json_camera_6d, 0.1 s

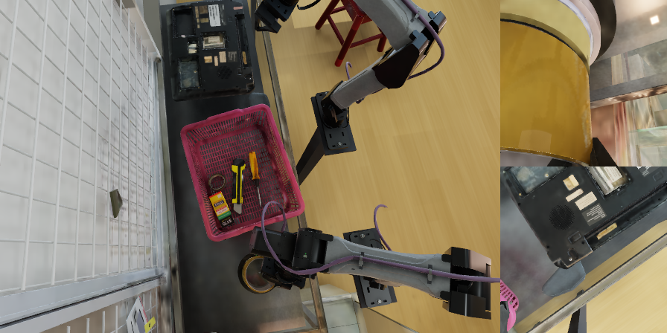R 43 -383 749, -43 3 90, 46 -86 25, 89. L 60 286 746, -23 67 71, 93 37 -4, 6. Camera 928, 0 -27 -96
{"right": {"position": [0.043, -0.383, 0.749], "rotation": [-0.780, -0.517, -0.353, 0.455, -0.856, 0.246], "gripper": 0.089}, "left": {"position": [0.060, 0.286, 0.746], "rotation": [0.287, -0.645, 0.708, 0.929, 0.368, -0.041], "gripper": 0.006}}

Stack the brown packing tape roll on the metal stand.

{"right": {"position": [0.043, -0.382, 0.749], "rotation": [-0.781, -0.516, -0.352, 0.454, -0.856, 0.247], "gripper": 0.090}, "left": {"position": [0.058, 0.288, 0.751], "rotation": [0.285, -0.655, 0.700, 0.932, 0.359, -0.043], "gripper": 0.027}}
